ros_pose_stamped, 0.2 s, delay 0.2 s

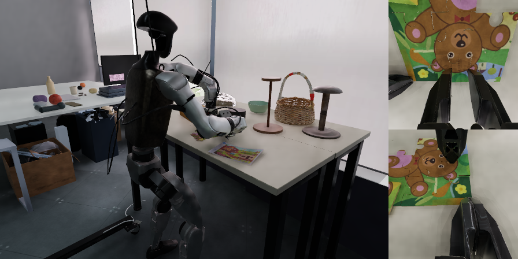R 306 -52 11, 19 82 -54, 98 -20 4, 0. L 300 22 21, -1 -2 -100, 16 99 -2, 18. Camera -397 -835 400, 54 77 -33, 82 -58 0
right_pose: {position: {x: 0.3061, y: -0.0524, z: 0.0108}, orientation: {x: -0.671, y: -0.563, z: -0.385, w: 0.290}}
right_gripper: {position: 0.0000}
left_pose: {position: {x: 0.3001, y: 0.0216, z: 0.0209}, orientation: {x: -0.082, y: -0.997, z: 0.011, w: 0.002}}
left_gripper: {position: 0.0179}

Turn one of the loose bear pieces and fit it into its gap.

right_pose: {position: {x: 0.3061, y: -0.0523, z: 0.0108}, orientation: {x: -0.671, y: -0.564, z: -0.384, w: 0.290}}
left_pose: {position: {x: 0.3056, y: 0.0262, z: 0.0216}, orientation: {x: -0.083, y: -0.997, z: 0.010, w: 0.002}}
left_gripper: {position: 0.0171}
